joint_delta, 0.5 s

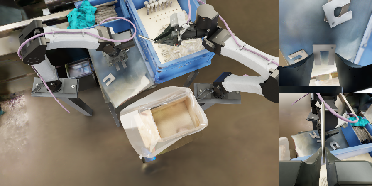R joints 46 62 42 8 -51 -16, 134 -79 251, -13 98 -13, 98 15 12, 8. L joints -70 99 68 -53 -14 -93, 119 90 61, 26 -2 -96, 39 -91 13, 50. Camera -294 -30 1024, 26 1 -97, 4 -100 0

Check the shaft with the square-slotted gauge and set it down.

R500500500500500500492 L503553484504454479458
